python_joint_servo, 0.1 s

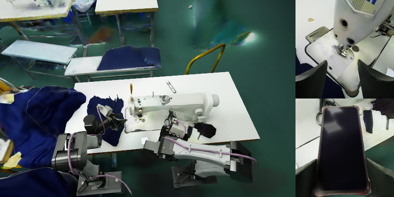R joints 69 70 47 -76 54 101, 165 -147 142, 72 -38 -58, -47 -88 -1, 79. L joints 3 93 19 61 55 -2, 322 127 101, 60 -79 -14, -75 -61 24, 51. Camera -97 -8 949, 54 -3 -84, -8 -100 -2
right.servo_j([1.203, 1.219, 0.828, -1.333, 0.941, 1.769])
right.gripper.move(0.079)
left.servo_j([0.052, 1.630, 0.328, 1.060, 0.962, -0.040])
left.gripper.move(0.051)

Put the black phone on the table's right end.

right.servo_j([1.090, 1.146, 0.778, -1.398, 0.898, 1.816])
right.gripper.move(0.038)
left.servo_j([-0.008, 1.530, 0.222, 1.135, 0.792, -0.242])
left.gripper.move(0.050)
